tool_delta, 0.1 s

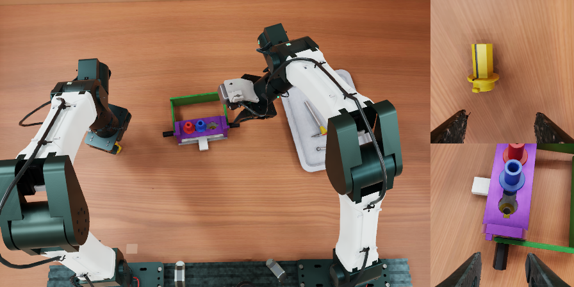R 38 808 355, -59 79 -17, -26 1 96, 32. L -251 830 303, 1 100 3, 31 -4 95, 49. Camera 892, -2 95 33, 100 2 0

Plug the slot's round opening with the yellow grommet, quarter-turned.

R500500500500500500501 L512485502504508495501
